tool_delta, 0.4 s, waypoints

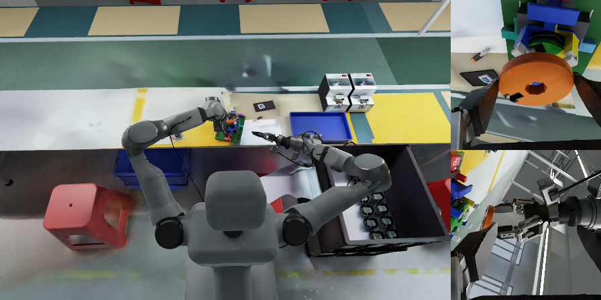R 141 1061 670, -95 1 33, -17 -87 -47, 78. L 26 1119 805, 30 82 49, -95 27 12, 71. Camera 1257, 0 88 47, 100 0 0

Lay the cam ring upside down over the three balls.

R500500500500500500499 L486502514486503519483
